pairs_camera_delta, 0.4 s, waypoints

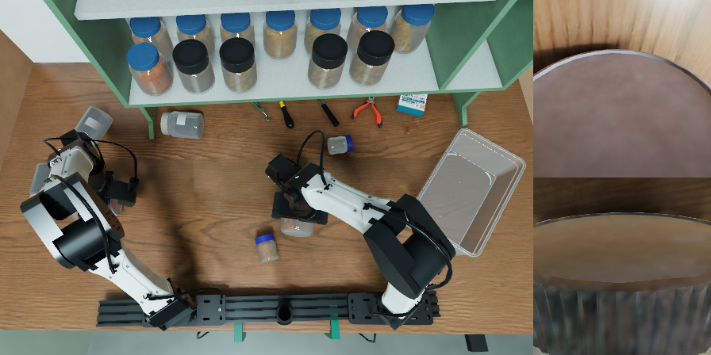R 86 100 897, 2 36 93, 99 12 -7, 92. L -457 75 913, -29 54 79, 12 84 -53, 91. Camera 916, -2 -35 -94

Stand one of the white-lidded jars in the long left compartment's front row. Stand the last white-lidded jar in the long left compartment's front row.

R: position x=-4 y=-8 z=-8 rotation rx=+1.4 ry=-0.8 rz=+0.3 grip=-23 | L: position x=-2 y=-11 z=-10 rotation rx=+1.3 ry=-1.2 rz=+0.5 grip=-22
